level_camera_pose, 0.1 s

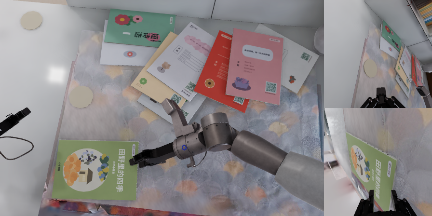R -67 930 166, -79 58 -19, 59 81 0, 33. L -358 820 281, 50 47 73, 65 -76 5, 0. Camera 962, 0 94 34, 100 0 0
R483732292421558481559581500033 L410705320550547573565424505000

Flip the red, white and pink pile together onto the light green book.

R488730291421558482559581500033 L410705320550547573564424505000
